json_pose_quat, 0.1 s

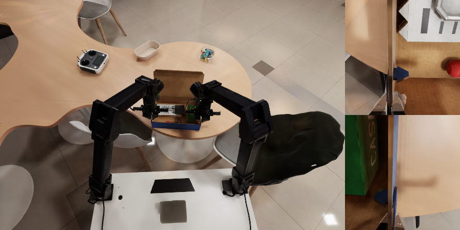R 311 -158 66, -7 1 -100, -11 -99 0, 5. L 337 93 64, -9 0 -100, -11 -99 1, 5. Camera -145 12 875, 53 -3 -85, -5 -100 1
{"right": {"position": [0.311, -0.158, 0.066], "rotation": [0.004, -0.998, 0.056, 0.034], "gripper": 0.005}, "left": {"position": [0.337, 0.093, 0.064], "rotation": [0.001, 0.997, -0.055, -0.045], "gripper": 0.005}}

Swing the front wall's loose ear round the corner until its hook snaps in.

{"right": {"position": [0.310, -0.159, 0.064], "rotation": [0.002, -0.998, 0.057, 0.035], "gripper": 0.000}, "left": {"position": [0.340, 0.092, 0.063], "rotation": [0.001, 0.998, -0.052, -0.038], "gripper": 0.000}}
